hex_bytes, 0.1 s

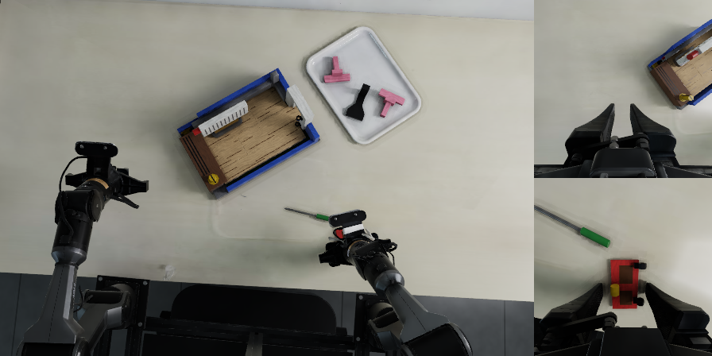R 195 1300 21, -3 99 13, 98 1 21, 73. L -319 1155 175, 5 91 41, 100 -1 -9, 28. Camera 1315, 0 99 14, 100 0 0

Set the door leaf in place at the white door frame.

8057FA80180080080045C800800800800800800B6C
